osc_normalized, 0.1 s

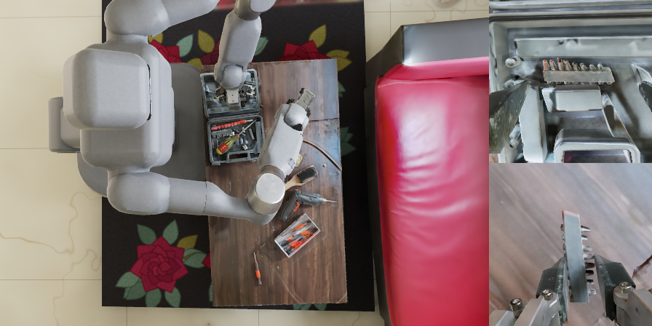R 482 69 66, 17 25 -95, 83 -56 0, 25. L 240 92 61, 1 -17 -98, -100 -8 0, 88. Camera 327 -140 1992, -3 0 -100, 100 -1 -3

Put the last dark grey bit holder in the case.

[0.000, 0.000, 0.000, 0.000, 0.000, 0.000, 1.00, -0.005, 0.004, -0.030, 0.060, 0.009, -0.002, -1.00]
